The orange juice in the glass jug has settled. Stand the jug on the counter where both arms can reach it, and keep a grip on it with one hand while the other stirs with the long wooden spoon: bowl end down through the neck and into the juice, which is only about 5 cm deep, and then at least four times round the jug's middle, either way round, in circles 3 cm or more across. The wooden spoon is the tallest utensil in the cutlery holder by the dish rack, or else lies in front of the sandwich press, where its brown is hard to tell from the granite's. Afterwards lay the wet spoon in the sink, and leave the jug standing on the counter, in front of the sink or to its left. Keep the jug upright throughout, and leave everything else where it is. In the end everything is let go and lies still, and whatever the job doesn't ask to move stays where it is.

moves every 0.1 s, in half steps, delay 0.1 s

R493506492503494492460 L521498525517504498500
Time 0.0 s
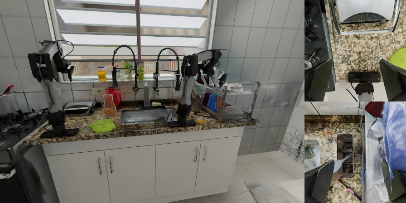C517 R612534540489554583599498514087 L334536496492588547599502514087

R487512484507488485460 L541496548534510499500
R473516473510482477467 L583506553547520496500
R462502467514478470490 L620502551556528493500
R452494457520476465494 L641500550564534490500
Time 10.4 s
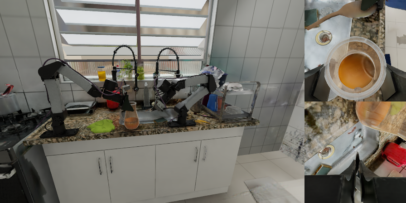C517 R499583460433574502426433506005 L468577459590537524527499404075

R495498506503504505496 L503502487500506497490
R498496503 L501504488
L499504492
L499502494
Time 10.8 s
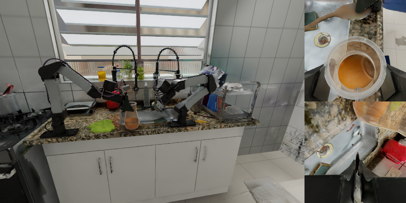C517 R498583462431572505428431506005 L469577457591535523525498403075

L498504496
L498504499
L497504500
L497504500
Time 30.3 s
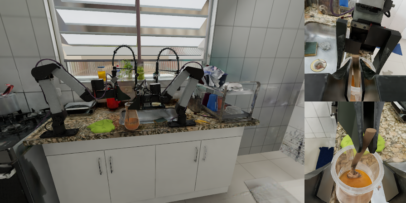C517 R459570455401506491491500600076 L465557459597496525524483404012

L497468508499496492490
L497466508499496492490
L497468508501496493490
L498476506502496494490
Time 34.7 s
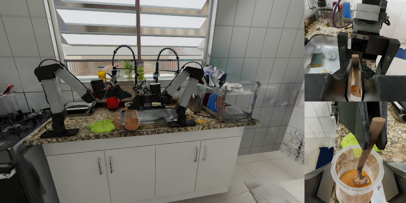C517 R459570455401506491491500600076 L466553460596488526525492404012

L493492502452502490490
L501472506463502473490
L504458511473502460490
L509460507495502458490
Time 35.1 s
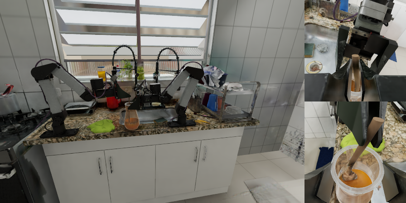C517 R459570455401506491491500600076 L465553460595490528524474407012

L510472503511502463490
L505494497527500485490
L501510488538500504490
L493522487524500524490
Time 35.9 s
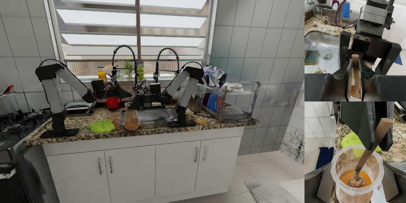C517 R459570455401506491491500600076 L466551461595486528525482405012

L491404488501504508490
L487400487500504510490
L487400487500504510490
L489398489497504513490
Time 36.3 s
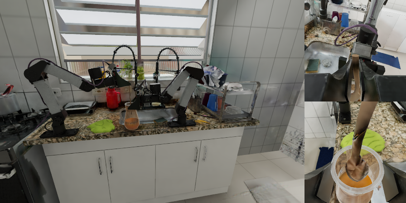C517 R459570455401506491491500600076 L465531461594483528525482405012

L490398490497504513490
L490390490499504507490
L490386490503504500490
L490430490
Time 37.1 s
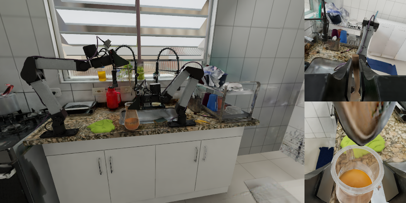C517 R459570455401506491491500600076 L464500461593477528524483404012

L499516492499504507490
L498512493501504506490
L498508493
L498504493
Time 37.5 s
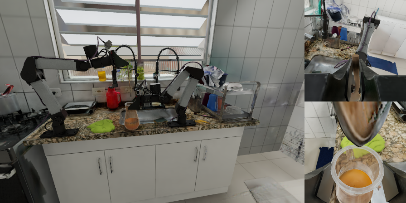C517 R459570455401506491491500600076 L465502461594480527524483405012

L497500495
L497498495
L497498498
hold
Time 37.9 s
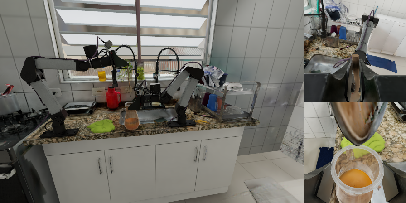C517 R459570455401506491491500600076 L464502460595481526523483404012

hold
L500504500
hold
hold
hold
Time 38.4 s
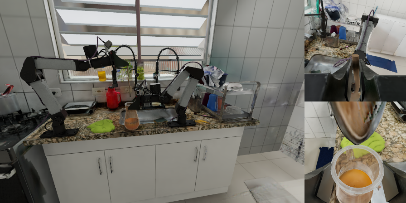C517 R459570455401506491491500600076 L464502460595481526523483404012

hold
hold
R500500500500500500514 L500522533507492521490
R500500500500500500512 L499544563513484541490
R503512500499500494511 L508544603514476550490
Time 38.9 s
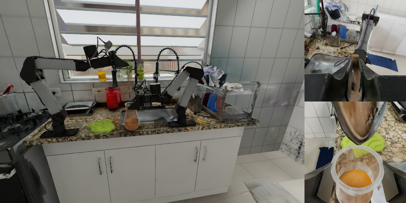C517 R459570455401506491491501600081 L464504461595484527524486404012

R506526499500498487500 L518534632516470548490
R514514501500498487500 L533580623506476548490
R524498501501498488500 L539632605497482549490
R533486503501500488500 L541668586491486547490
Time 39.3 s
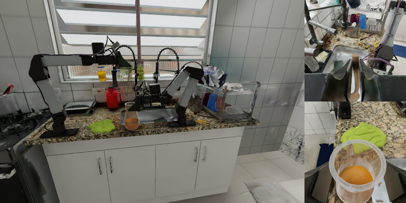C517 R460573455401511491491501600086 L466508478592500538538498408012

R537480501501498488500 L542672579489486543490
R542482502502498484500 L540674575489486540490
R549486503502498478500 L537680575489484540490
R553470504502498478500 L533692574487480543490
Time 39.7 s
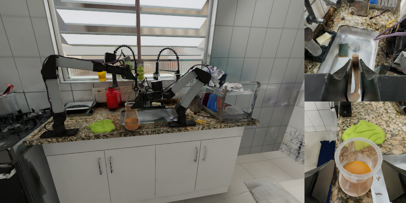C517 R465569455401514491491502600086 L472533488589522541542502409012

R556458506503498480500 L526698574485478544490
R555458508505498481500 L523696571480474548490
R553464507505498481500 L521686570476470550490
R550482504503496480500 L530666572476468547490
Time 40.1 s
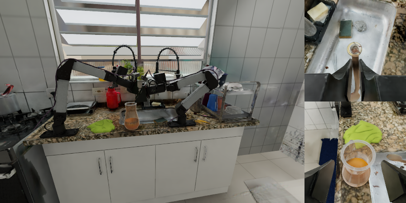C517 R471558456402518492492502600086 L477564496578546543547504412012

R545492505505496478500 L532656569474468546490
R538484504505496484500 L539652569473470537490
R533472503506496492500 L542654569474470530490
R524474501507496498500 L523666559476474524490
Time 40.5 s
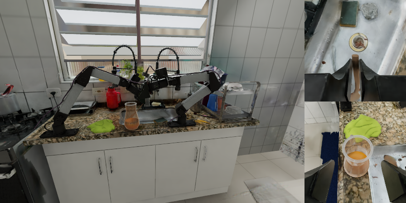C517 R476554456404526492492503600086 L487585506564563544554504416012

R519484502506496499500 L504672547478478521490
R512496501506496499500 L483660528481482518490
R509496502506496499500 L481636518486486514490
R508492503506496502500 L492612517491490508490
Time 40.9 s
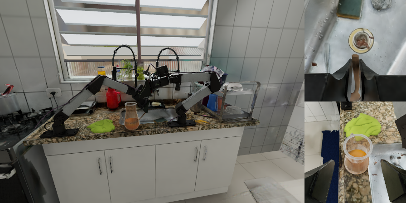C517 R478552456404527492492503600086 L489608511555573542559502419012

R506490502506496502500 L504602521496492505490
R504490501505496504500 L515606527498492503490
R504490498503496505500 L520606533499490502490
R503494500 L520596533500492500490
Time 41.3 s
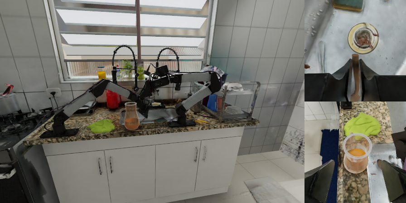C517 R478552456404527491491502600086 L490620512552575541560502420012

L512594530498492499490
L507592526497492500490
L504594524499492502490
L501594521499492502490
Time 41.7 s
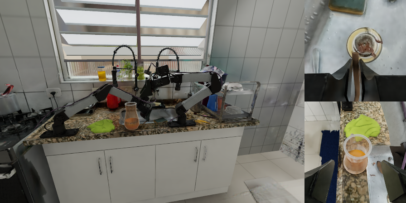C517 R479551456404526490490501599086 L493629514552575541560502420012

L501594518499492502490
L498578516498492503490
L493562515498492503490
L490546513499492502490
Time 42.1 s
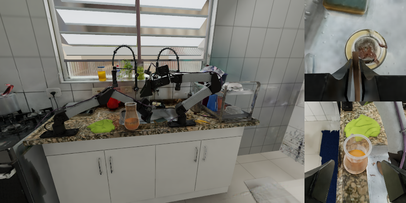C517 R479551456404526490490501599086 L494636515552575541560502420012

L489540511499492502490
L489540511499492502490
L489540511499492502490
L490538510498492503490
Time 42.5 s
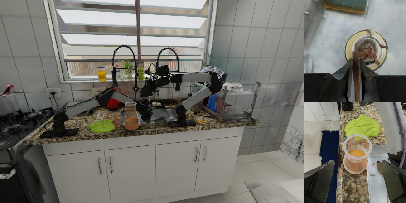C517 R479551456404526490490501599086 L495637516552575541560502420012

L489532507498494503490
L495518503
L497504500
L500496500
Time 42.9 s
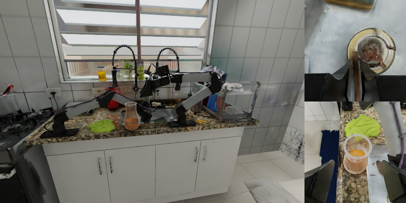C517 R479551456404526490490501599086 L493642517551576541562501422012

L500494500
L501494498
L501494498
L501496498
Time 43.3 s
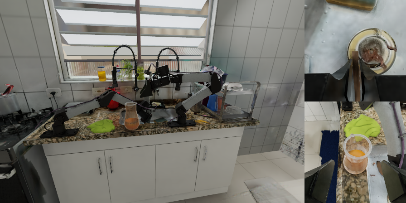C517 R479551456404526490490501599086 L493642517550575542563501422012

hold
L498500496
L497500498
L495502496
L494492495499500502521
L492484494499500502521
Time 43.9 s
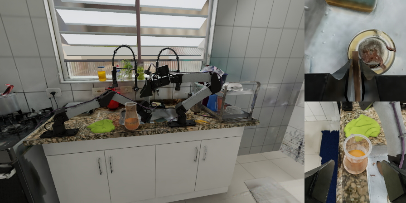C517 R479551456404526490490501599086 L494641517551575542563501422013

L489474491499500502518
L486464489
L486426486500504500500
L490390484501506498500
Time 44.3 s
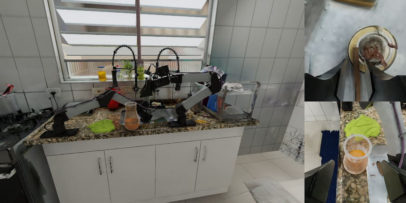C517 R479551456404526490490501599086 L492642516549577541563501422032

L482354471504514495500
L481324457505524491500
L465318434503534492500
L460322418502542491500
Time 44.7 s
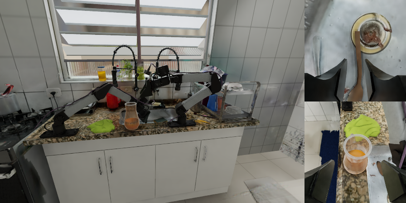C517 R479551456404526490490501599086 L485628512548579539561503421032

L455340406501544493500
L453354399499544494500
L464378410499540494500
L471398424499534494500
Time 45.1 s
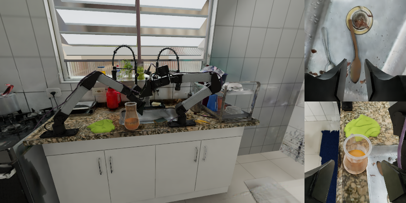C517 R479551456404526490490501599086 L478605502555577533548502412032

L481436447498526496500
L485466460497518498500
L490484467496514499500
L491486470497512500500
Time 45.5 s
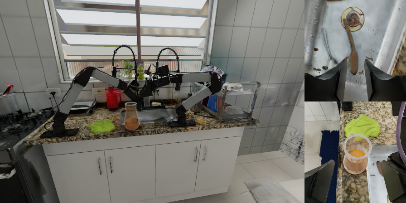C517 R479551456404526490490501599086 L476596497559575529542502409032

L494482472497512498500
L497480475498512496500
L499478479498510496500
L503476487501506496500
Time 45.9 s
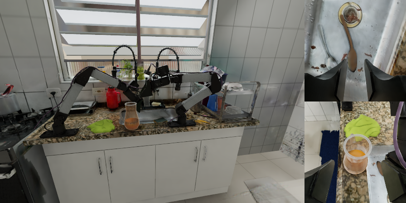C517 R479551456404526490490501599086 L475597495559577526539501408032

L503482492
L500494497
L497506500
L499508502
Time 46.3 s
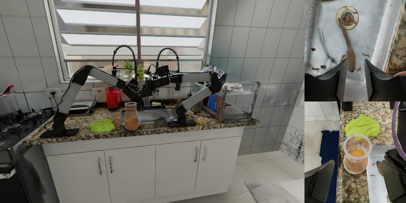C517 R479551456404526490490501599086 L476593493561575525537501407032

L500506503
L500504503
L500504503
L500504503
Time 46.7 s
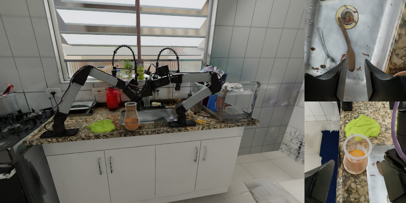C517 R479551456404526490490501599086 L475594493561575525537501407032

L500504503
L500504503
L500504503
L500504503
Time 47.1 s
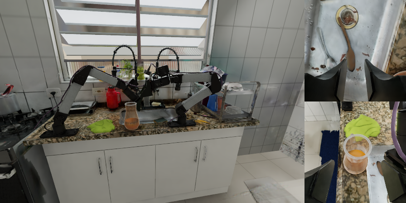C517 R479551456404526490490501599086 L475594493561575525537501407032

L500504503
L500504503
L500504503
L500502503
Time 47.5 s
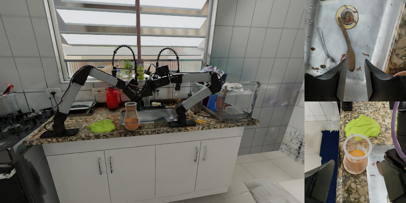C517 R479551456404526490490501599086 L475594493561575525537501407032

L500502503
done
